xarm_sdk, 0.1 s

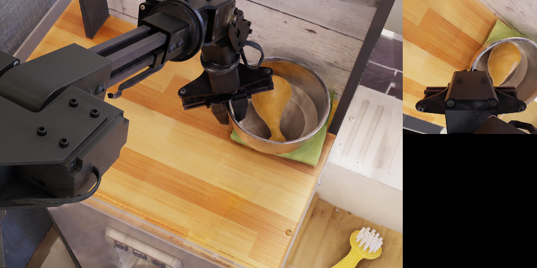R 341 -41 51, 7 -13 -99, 57 -80 15, 7. Camera 21 -158 607, 44 21 -88, 43 -90 0
arm.set_servo_cartesian([341.2, -41.1, 50.8, 171.4, 1.2, 35.3])
arm.set_gripper_position(108)

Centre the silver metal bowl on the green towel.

arm.set_servo_cartesian([343.9, -44.9, 48.4, 171.3, -0.4, 35.1])
arm.set_gripper_position(0)
